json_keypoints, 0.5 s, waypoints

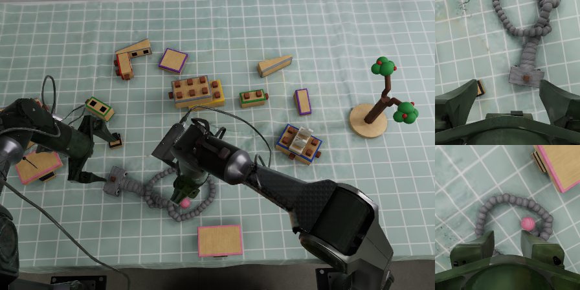R 234 35 74, 1 7 -100, -84 54 3, 35. L 294 234 84, -1 -41 -91, -99 15 -6, 89. Camera 3 -12 856, 38 -1 -93, -3 -100 0
{"right": {"points": [233.0, 26.8, 193.8, 257.1, 20.0, 73.2, 210.9, 50.0, 74.9]}, "left": {"points": [295.0, 283.6, 193.2, 240.2, 242.1, 80.9, 347.3, 225.7, 87.2]}}

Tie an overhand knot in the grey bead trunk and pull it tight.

{"right": {"points": [203.8, 58.2, 176.1, 225.8, 42.2, 56.1, 184.7, 78.5, 56.2]}, "left": {"points": [280.0, 273.8, 190.9, 219.4, 250.2, 76.2, 323.7, 217.8, 79.8]}}
